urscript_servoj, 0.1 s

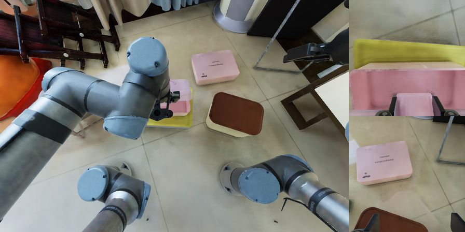R joints -72 -53 -111 -77 81 15, 374 -363 434, 49 -1 -87, 1 -100 1, 88. L joints -110 -70 -121 -72 93 158, 306 61 254, 13 0 -99, -4 100 0, 48. Camera 79 7 766, 31 1 -95, 1 -100 0
servoj([-1.2537, -0.9332, -1.9459, -1.3519, 1.4123, 0.2626]) # right
rq_move(0) # right
servoj([-1.9212, -1.2141, -2.1061, -1.2644, 1.6199, 2.7540]) # left
rq_move(115) # left

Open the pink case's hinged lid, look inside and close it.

servoj([-1.9849, -1.1474, -2.2472, -1.0734, 1.6891, 2.7022]) # left
rq_move(234) # left
